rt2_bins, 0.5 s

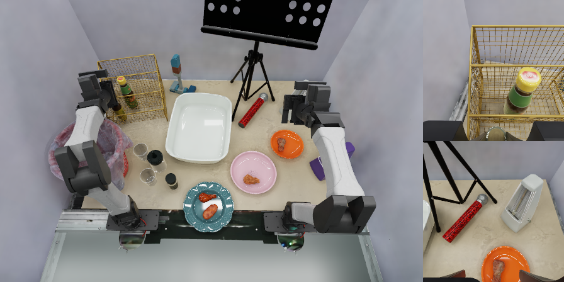R 341 -308 230, 75 1 -67, 0 -100 -1, 74. L 456 426 182, 82 16 -55, 20 -98 1, 23. Camera -169 -5 954, 49 1 -87, 1 -100 0

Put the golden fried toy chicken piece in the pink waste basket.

0 128 128 128 128 128 128 0 123 127 138 130 124 128 100
